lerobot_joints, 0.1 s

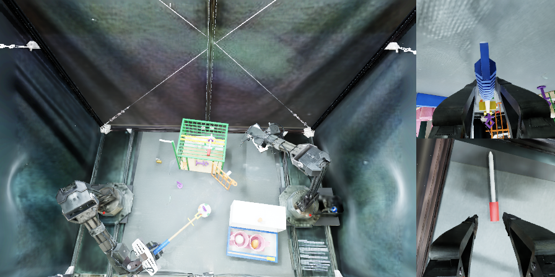R joints -50 16 17 -27 70 127, 329 -300 61, 15 -43 -89, -96 -29 -2, 30. L joints -57 6 32 34 60 62, -198 199 68, 32 -38 -86, 76 65 0, 20. Camera -216 10 1234, 44 -1 -90, 1 -100 2
{"right_j1.pos": -49.6, "right_j2.pos": 16.4, "right_j3.pos": 16.6, "right_j4.pos": -26.7, "right_j5.pos": 69.5, "right_j6.pos": 126.8, "right_grip.pos": 49, "left_j1.pos": -56.6, "left_j2.pos": 6.4, "left_j3.pos": 31.6, "left_j4.pos": 34.3, "left_j5.pos": 60.0, "left_j6.pos": 62.4, "left_grip.pos": 33}

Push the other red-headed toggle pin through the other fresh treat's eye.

{"right_j1.pos": -50.0, "right_j2.pos": 16.9, "right_j3.pos": 17.6, "right_j4.pos": -26.6, "right_j5.pos": 69.6, "right_j6.pos": 127.4, "right_grip.pos": 50, "left_j1.pos": -56.6, "left_j2.pos": 6.4, "left_j3.pos": 31.6, "left_j4.pos": 34.3, "left_j5.pos": 60.0, "left_j6.pos": 62.4, "left_grip.pos": 0}
